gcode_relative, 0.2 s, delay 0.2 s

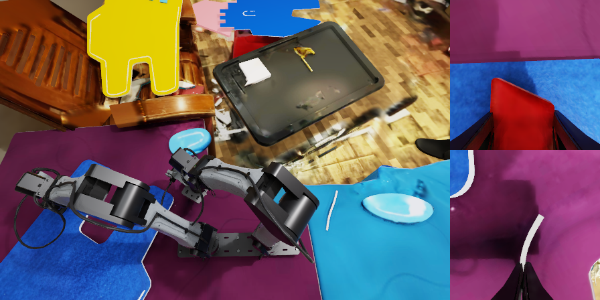R 175 139 44, 12 22 -97, 88 -48 0, 3. L 164 588 55, 26 52 -81, 89 -45 0, 47. Camera -104 29 838, 48 1 -88, -2 -100 -2

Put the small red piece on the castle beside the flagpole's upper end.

T1 G91 G1 X0.8 Y0.0 Z-4.0 A-0.2 B-0.2 C0.7 S0.0
T2 G91 G1 X-0.9 Y0.7 Z-4.6 A0.0 B0.0 C0.0 S3.1
